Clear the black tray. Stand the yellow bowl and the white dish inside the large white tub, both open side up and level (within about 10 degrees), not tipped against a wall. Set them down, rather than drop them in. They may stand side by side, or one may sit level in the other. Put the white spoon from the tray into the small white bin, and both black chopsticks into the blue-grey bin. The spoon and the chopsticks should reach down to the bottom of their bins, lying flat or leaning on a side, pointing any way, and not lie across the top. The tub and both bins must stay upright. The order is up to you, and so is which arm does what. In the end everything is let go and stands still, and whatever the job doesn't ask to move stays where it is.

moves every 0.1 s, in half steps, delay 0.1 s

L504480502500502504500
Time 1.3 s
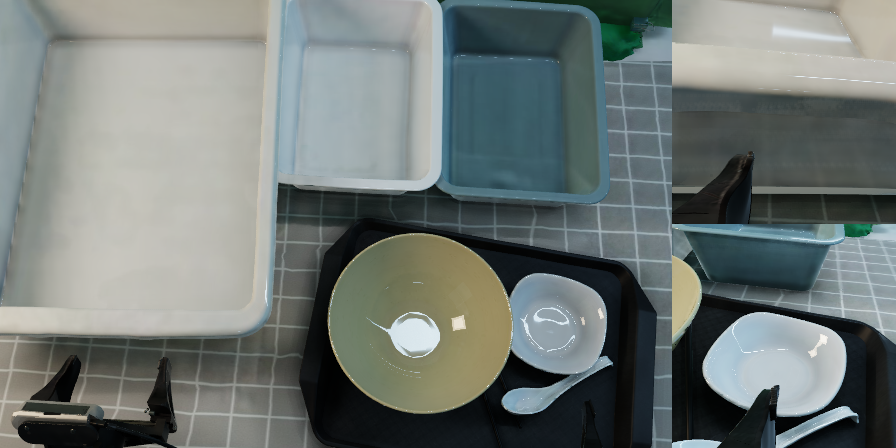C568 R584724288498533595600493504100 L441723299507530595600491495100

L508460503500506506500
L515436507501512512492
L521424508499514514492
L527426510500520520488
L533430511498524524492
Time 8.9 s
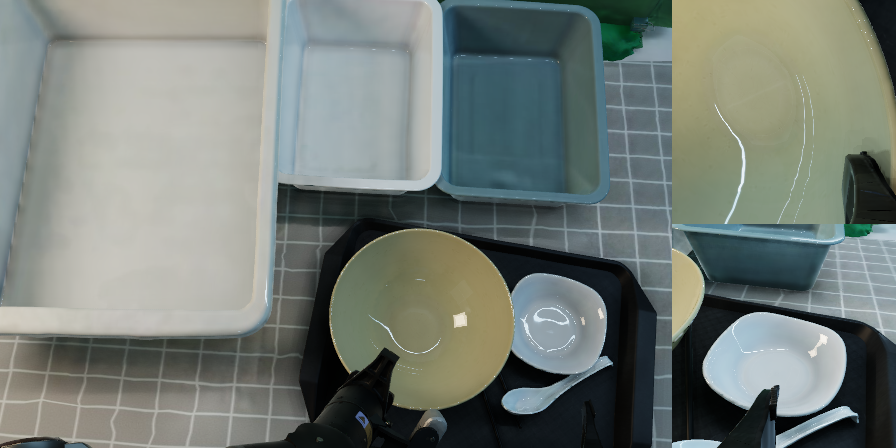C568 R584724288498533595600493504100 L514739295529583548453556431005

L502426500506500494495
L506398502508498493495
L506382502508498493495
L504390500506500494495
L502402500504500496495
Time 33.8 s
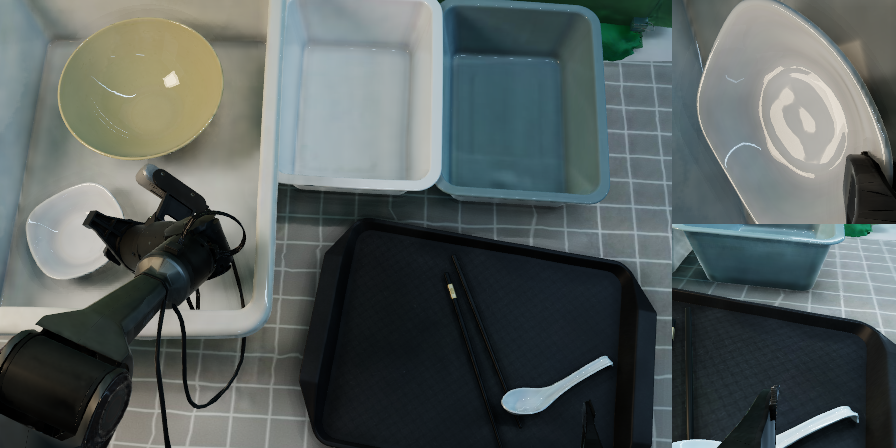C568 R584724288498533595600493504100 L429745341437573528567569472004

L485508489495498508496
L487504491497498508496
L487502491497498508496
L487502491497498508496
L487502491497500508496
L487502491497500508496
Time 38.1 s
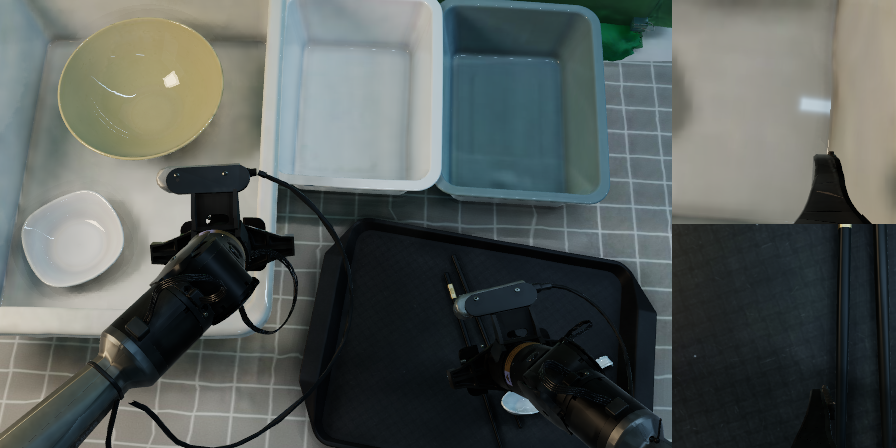C568 R549741305491595531596500527059 L472709332493585552600504507033

L531472510513504487500
L525474510511504489500
L521478510509504491500
L519480509507504491500
L517480509508504493500
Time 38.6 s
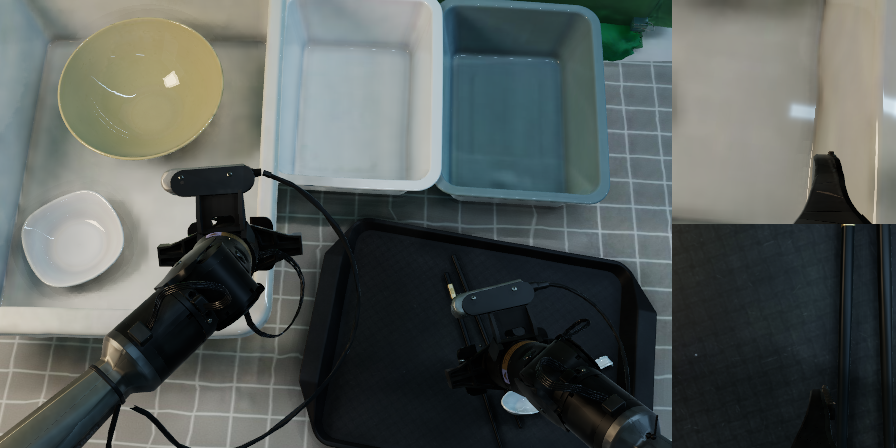C568 R549741305492595530596500527059 L475708332495584554600501509033

L517480509508506493500
L515484507508504493500
L508488505506504496500
L504494504
hold
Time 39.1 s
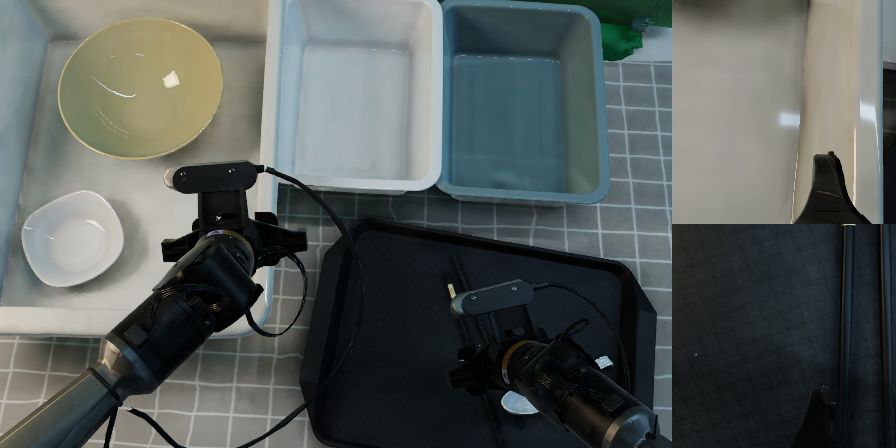C568 R549741305492595530596500528059 L477706333499582557600497507033

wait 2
R500506502
R500512504
R500512504
R498514506
R499516508
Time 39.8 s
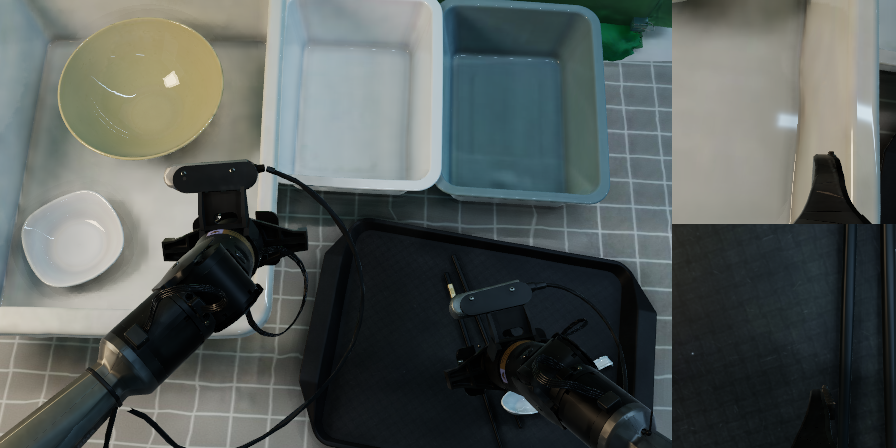C568 R549742305492595529596499528059 L477706334499582557600497506033

R499516508
R501518508502500502495
R501518508502500502495
R503518508
R505518508
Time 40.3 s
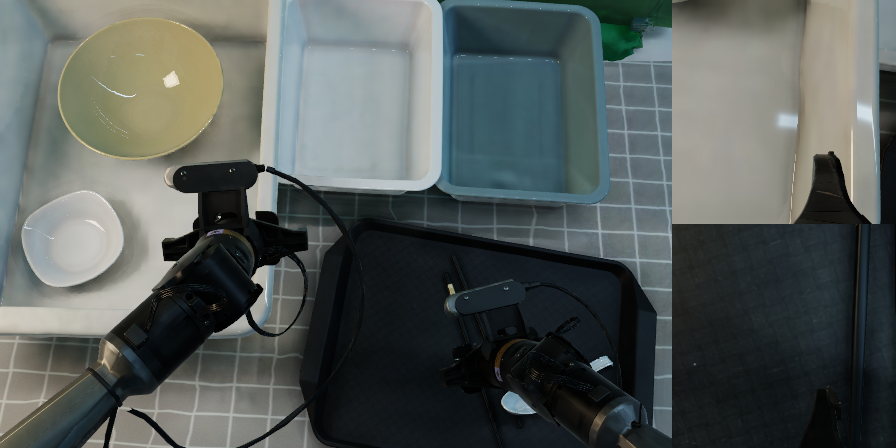C568 R547745306491595529596500528055 L477706334499582557600497506033

R505520508
R505518508
R505518508
R507520510
R507518508
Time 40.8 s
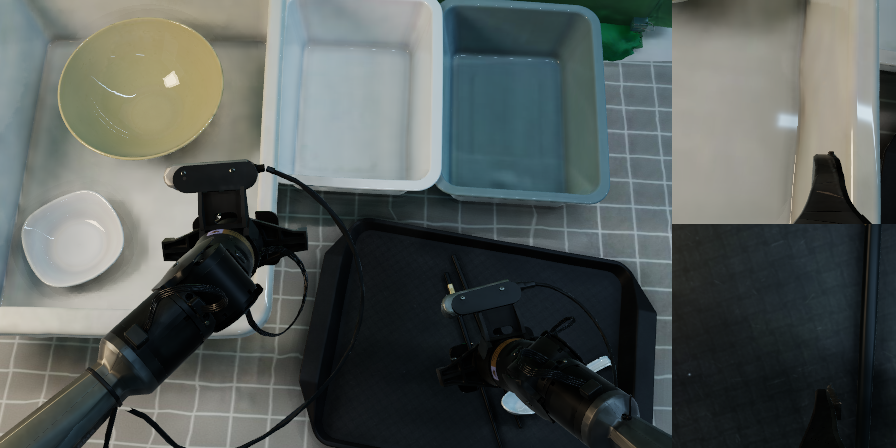C568 R547748307491595529596500529055 L477706334499582557600497506033

R507518508
R507518508
R507518508
R506520506
R506520504
